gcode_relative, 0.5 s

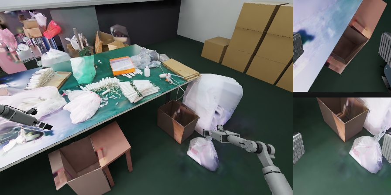R 610 -413 25, 74 4 -67, 3 -100 -2, 81. L 534 531 178, 40 -18 -90, -40 -92 0, 81. Base. Camera 57 1 755, 77 0 -63, 0 -100 0

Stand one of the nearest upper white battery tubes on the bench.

M100 (base) 24.5 1.4 -2.6
